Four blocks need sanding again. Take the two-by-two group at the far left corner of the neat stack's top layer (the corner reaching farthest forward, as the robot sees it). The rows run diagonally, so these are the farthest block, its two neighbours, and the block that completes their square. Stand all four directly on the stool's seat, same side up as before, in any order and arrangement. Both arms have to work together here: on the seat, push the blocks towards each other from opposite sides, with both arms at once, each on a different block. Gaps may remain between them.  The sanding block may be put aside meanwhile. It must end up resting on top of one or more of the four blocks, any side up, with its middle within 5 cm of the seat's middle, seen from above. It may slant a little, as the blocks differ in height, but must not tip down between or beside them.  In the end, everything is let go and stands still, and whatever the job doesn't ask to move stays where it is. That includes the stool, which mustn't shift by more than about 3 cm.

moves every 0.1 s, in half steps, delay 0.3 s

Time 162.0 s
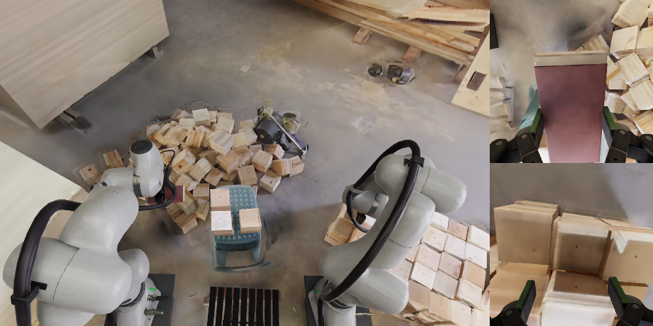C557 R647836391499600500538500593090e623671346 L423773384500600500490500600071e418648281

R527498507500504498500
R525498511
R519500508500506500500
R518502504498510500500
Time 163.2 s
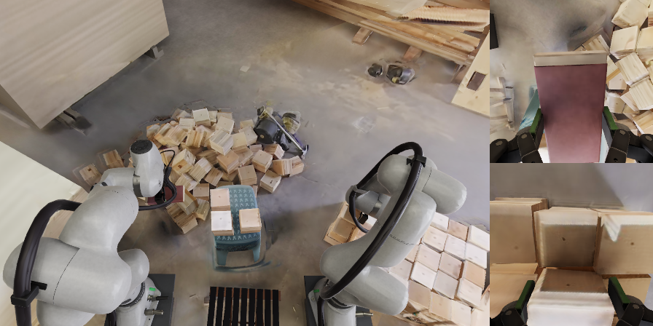C557 R653838393500600501549499587091e626674347 L423773384500600500490500600071e418648281

R507500493498514500500
R505500492498512500500
R505500494498510500500
R505500494498508500500
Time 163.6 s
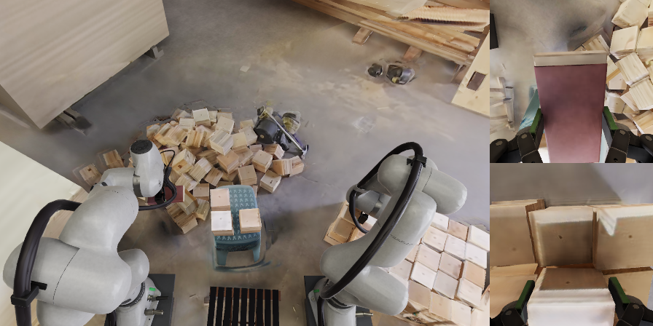C557 R654838392500600502554499584091e626675347 L423773384500600500490500600071e418648281

R505500494498508500500
R505500494498508500500
R503500494498506500500
R502500496
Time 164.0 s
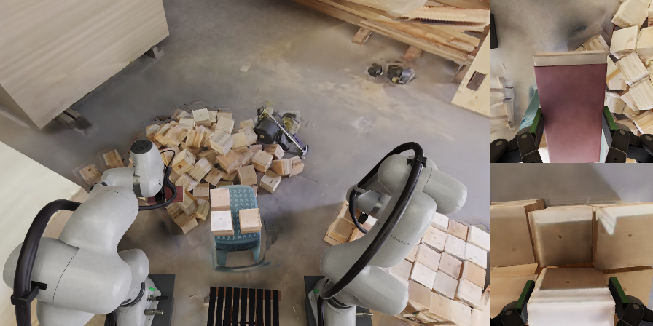C557 R654838392500600502555499584091e626675347 L423773384500600500490500600071e418648281

R502500496
hold
hold
hold
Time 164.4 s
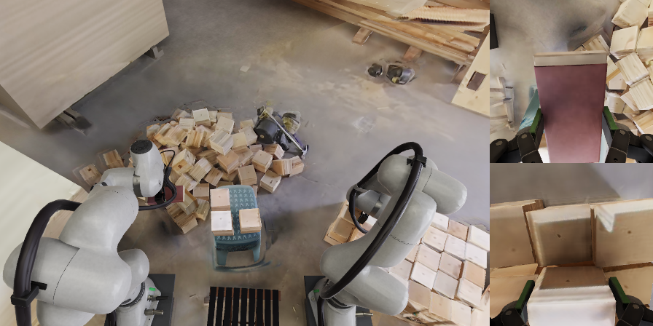C557 R654838392500600502557499582091e626675347 L423773384500600500490500600071e418648281

hold
hold
hold
R498500500500500500460
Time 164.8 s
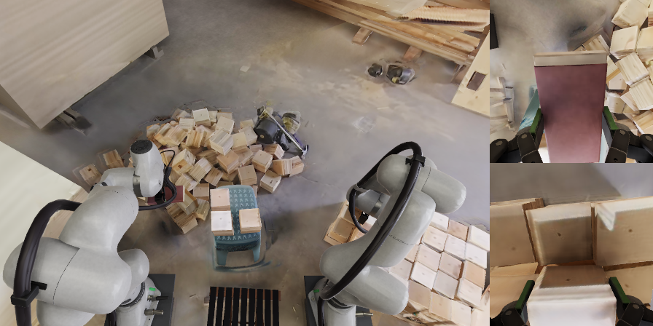C557 R655838392500600501557499582091e626675347 L423773384500600500490500600071e418648281

R498500500500500500460
R498500500500500500460
R498500500500500500460
R498500500500500500460
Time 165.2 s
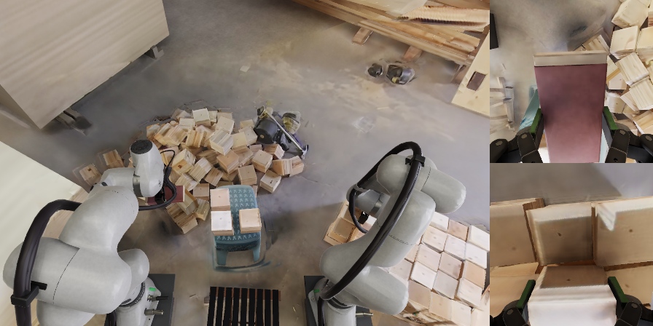C557 R655838391500600501557500582088e626675347 L423773384500600500490500600071e418648281

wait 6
R498470500
R498442500
R498412500
R500384500
R500366498
